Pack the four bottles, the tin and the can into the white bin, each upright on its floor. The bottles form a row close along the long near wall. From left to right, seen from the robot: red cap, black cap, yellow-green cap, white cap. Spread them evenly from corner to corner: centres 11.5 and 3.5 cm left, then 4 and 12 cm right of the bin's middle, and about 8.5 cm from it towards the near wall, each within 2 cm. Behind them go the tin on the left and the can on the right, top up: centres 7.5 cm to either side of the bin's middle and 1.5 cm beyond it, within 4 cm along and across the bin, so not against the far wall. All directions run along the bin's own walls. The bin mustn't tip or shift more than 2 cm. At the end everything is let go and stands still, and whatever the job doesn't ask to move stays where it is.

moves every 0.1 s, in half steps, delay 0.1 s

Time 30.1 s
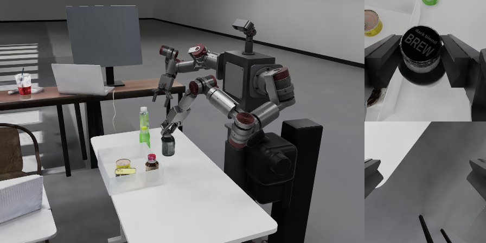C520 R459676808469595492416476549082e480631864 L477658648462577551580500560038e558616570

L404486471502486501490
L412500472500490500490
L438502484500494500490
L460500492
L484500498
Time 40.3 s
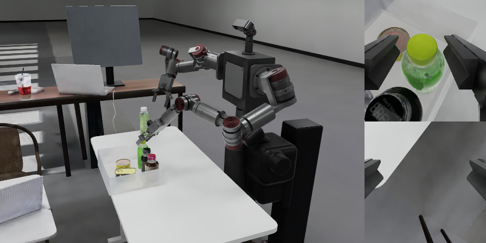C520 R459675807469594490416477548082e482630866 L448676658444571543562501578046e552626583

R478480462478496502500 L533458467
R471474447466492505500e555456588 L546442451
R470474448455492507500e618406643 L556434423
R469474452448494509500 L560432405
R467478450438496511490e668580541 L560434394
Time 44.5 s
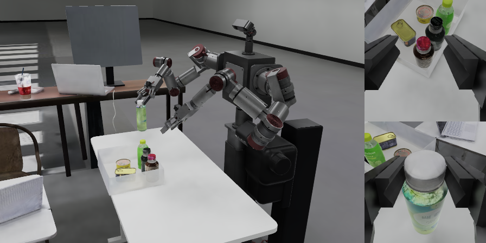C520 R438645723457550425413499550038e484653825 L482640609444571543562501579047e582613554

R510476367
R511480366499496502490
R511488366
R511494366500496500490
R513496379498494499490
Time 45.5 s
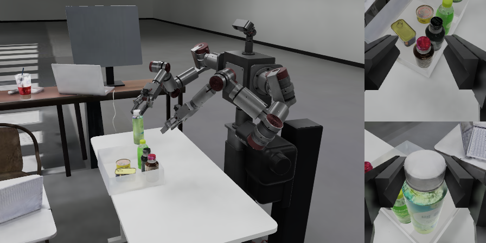C520 R440642673459550423412500547038e485643786 L482640609444571543562501579047e582613554

R503498497
hold
hold
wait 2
R500516504
R500532506
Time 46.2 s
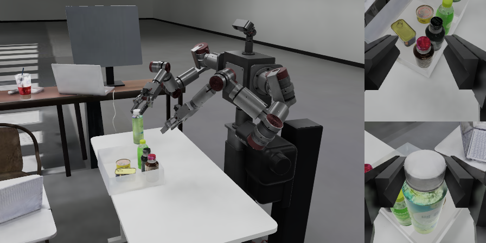C520 R440643673459550423412500547038e488645786 L482640609444571543562501579047e582613554

R500560506
R499578502
R501588503e539546523
R501586503e539542523
R504570501
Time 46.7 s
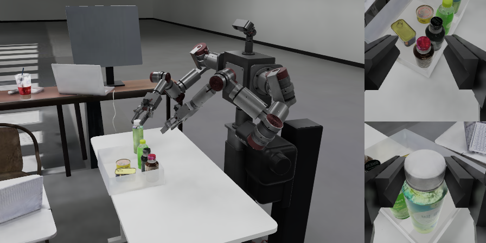C520 R440658673459549423412500547038e492652790 L482640609444571543562501579047e582613554

R501554503
R499536502
R500528500
R500514500500500500521
R500506500500500500521
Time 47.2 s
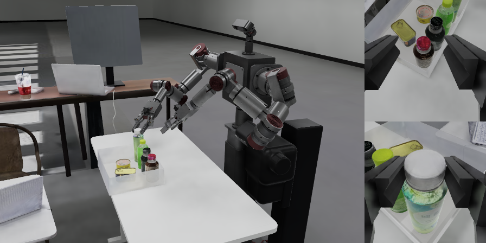C520 R440669673459549423412500547039e496657793 L482640609444571543562501579047e582613554

R499502502500500500518
hold
hold
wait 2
R505488510
R510478519
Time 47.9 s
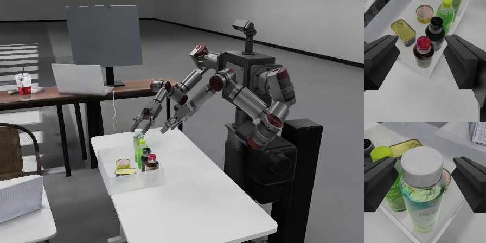C520 R440669674459550423412500547057e496657794 L482640609444571543562501579047e582613554

R522456540499498502500
R530438558497496503500
R530432569
R531434571503502499500
R525450554
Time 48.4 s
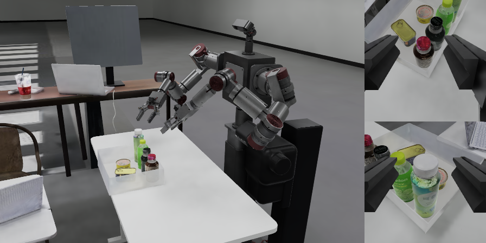C520 R448656686460549422411500545057e495658799 L482640609444571543562501579047e582613554

R515464533502502501500
R507486515
R500494504
hold
hold
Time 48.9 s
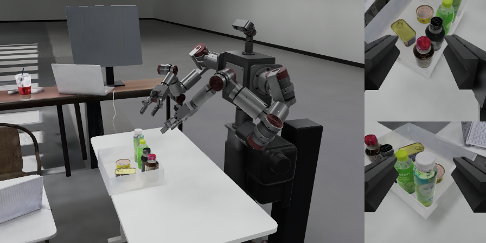C520 R451650692460550424411499546057e493657799 L482640609444571543562501579047e582613554

hold
hold
hold
hold
hold
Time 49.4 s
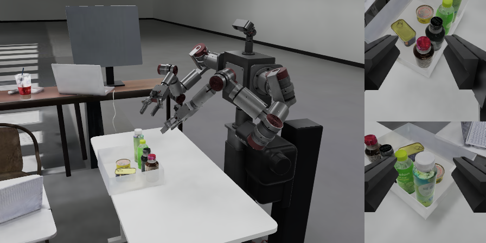C520 R451650692460550424411499546057e493657799 L482640609444571543562501579047e582613554

hold
hold
hold
hold
hold
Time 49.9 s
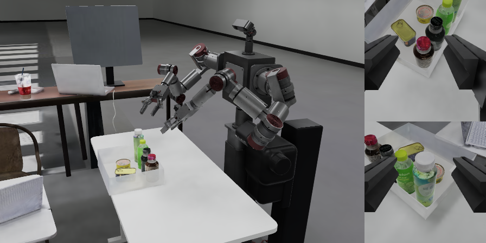C520 R451650692460550424411499546057e493657799 L482640609444571543562501579047e582613554

done
